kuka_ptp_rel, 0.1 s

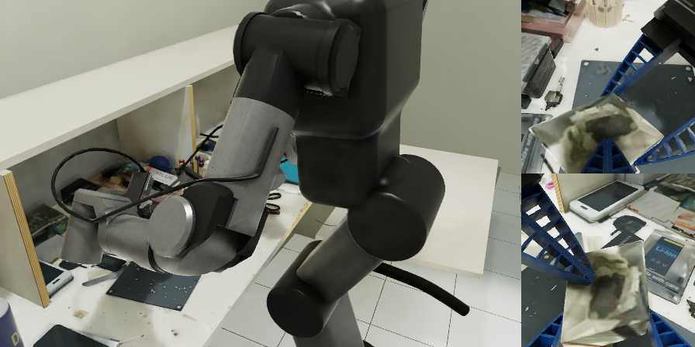R joints -16 -15 55 -86 11 18 -64, 345 132 79, 57 67 -47, 76 -64 1, 56. L joints -8 39 -10 -84 -83 -62 -4, 350 170 104, 28 -78 -56, -94 -34 1, 0. Camera -274 761 702, 44 -76 -48, -86 -50 2

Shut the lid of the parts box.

R: PTP_REL {A1 -0.30, A2 -0.21, A3 0.31, A4 -0.09, A5 0.56, A6 0.09, A7 0.76}
R: GRIP(15.5)
L: PTP_REL {A1 0.46, A2 0.60, A3 0.43, A4 -0.78, A5 0.32, A6 -0.25, A7 -0.30}
